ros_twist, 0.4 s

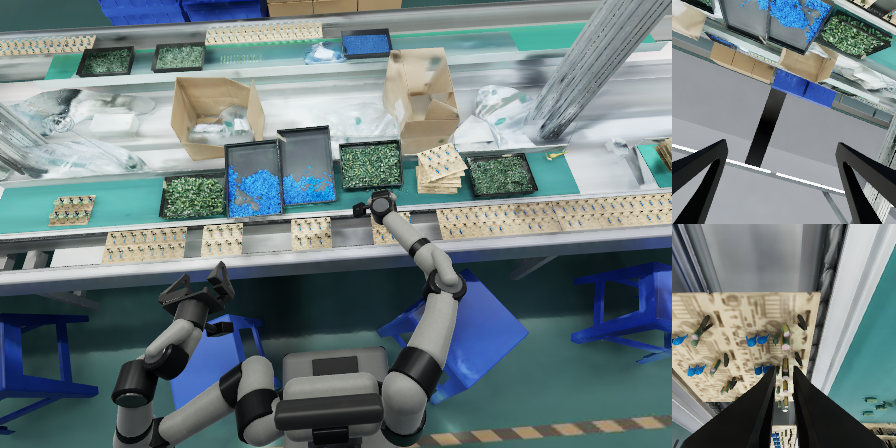R 564 -230 8, 2 -26 -97, 100 0 2, 14. L 279 256 376, 92 1 -39, -14 94 -32, 89. Camera 38 -25 1090, 43 -2 -90, -7 -100 -2

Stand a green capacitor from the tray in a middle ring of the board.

right_twist: {linear: {x: 0.065, y: 0.026, z: 0.074}, angular: {x: 0.58, y: -0.28, z: -0.38}}
right_gripper: {position: 0.016}
left_twist: {linear: {x: 0.000, y: 0.000, z: 0.000}, angular: {x: 0.00, y: 0.00, z: 0.00}}
left_gripper: {position: 0.089}
